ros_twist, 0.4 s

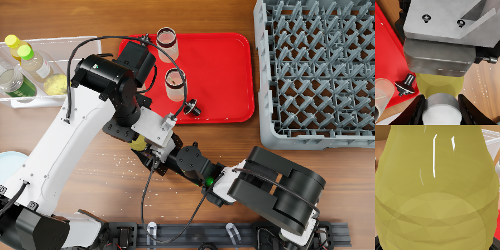R 235 134 93, 51 83 -23, 85 -53 0, 64. L 237 135 197, -3 -3 -100, -91 41 1, 31. Camera 18 5 889, 31 1 -95, -1 -100 -2

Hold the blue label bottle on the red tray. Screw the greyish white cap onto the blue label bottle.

right_twist: {linear: {x: 0.000, y: 0.000, z: 0.000}, angular: {x: 0.00, y: 0.00, z: 0.00}}
right_gripper: {position: 0.023}
left_twist: {linear: {x: 0.001, y: 0.003, z: 0.001}, angular: {x: 0.01, y: -0.01, z: -0.63}}
left_gripper: {position: 0.028}
